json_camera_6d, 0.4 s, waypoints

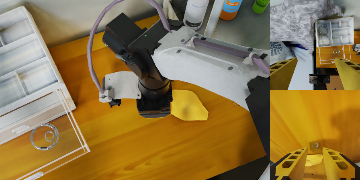R 37 19 755, 3 33 94, -5 -94 34, 36. L -331 64 436, -17 -11 98, 92 -37 12, 94. Camera 743, 0 -35 -94
{"right": {"position": [0.037, 0.019, 0.755], "rotation": [-0.998, 0.056, 0.009, -0.050, -0.941, 0.335], "gripper": 0.036}, "left": {"position": [-0.331, 0.064, 0.436], "rotation": [-0.349, -0.923, -0.165, 0.922, -0.369, 0.117], "gripper": 0.094}}

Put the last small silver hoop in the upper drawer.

{"right": {"position": [0.041, 0.027, 0.773], "rotation": [-0.999, 0.050, -0.011, -0.051, -0.933, 0.357], "gripper": 0.032}, "left": {"position": [-0.331, 0.064, 0.436], "rotation": [-0.348, -0.923, -0.165, 0.922, -0.369, 0.117], "gripper": 0.094}}
